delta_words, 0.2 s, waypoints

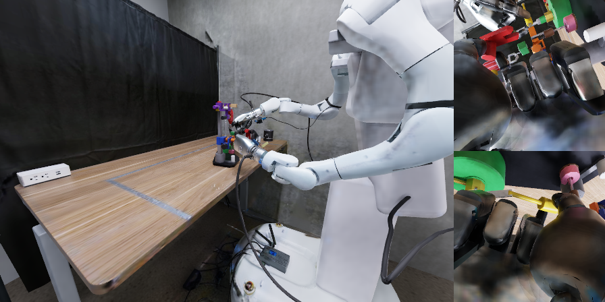R 50 156 929, -29 87 -40, 89 10 -44, 13, tips -19 -149 241, -19 -173 242, -5 -143 145, 21 -137 143, 37 -147 131. L 95 108 766, 28 -26 92, -90 26 34, 13, tips -39 156 227, -40 181 227, -20 155 132, 0 156 130, 15 166 116. Camera 294, 0 26 97, 100 0 0

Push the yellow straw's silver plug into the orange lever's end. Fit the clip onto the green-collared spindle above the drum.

R right 2 down 3 near 2 tipnear 1 ccw 1 close 13t500500500i500500500m500500500r500500500l500500500 L right 0 close 13t500500500i500499500r500500500
